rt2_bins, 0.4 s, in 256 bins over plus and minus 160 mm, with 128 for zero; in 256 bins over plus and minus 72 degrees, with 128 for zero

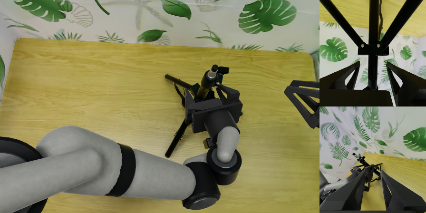R 386 -368 303, 62 74 -26, 54 -64 -55, 37. L 420 -215 206, 88 23 -42, -25 97 1, 70. Camera 227 -123 696, 30 1 -95, 2 -100 -1

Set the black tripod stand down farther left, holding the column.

0 128 128 128 128 128 128 147 128 127 128 128 128 128 171
